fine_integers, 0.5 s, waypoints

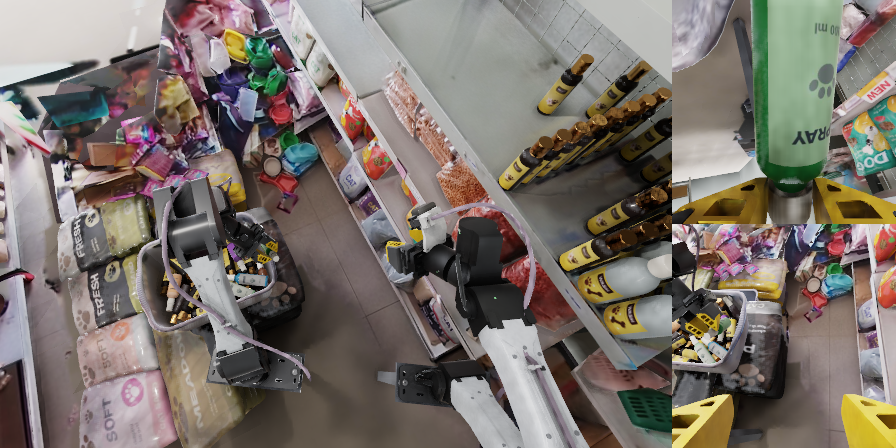R 271 -82 -121, 56 56 -60, 59 -79 -19, 55. L 301 244 -393, -14 -64 -76, 82 -50 27, 20. Camera 17 46 524, 39 2 -92, 9 -100 2
27072,-8194,-12133,-23850,-6701,-10760,5475,30073,24439,-39260,22572,11304,-5974,2004

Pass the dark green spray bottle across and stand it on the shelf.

26382,-5749,-15572,-21500,-8244,-11153,5386,30046,18544,-32453,20344,12176,-7300,0
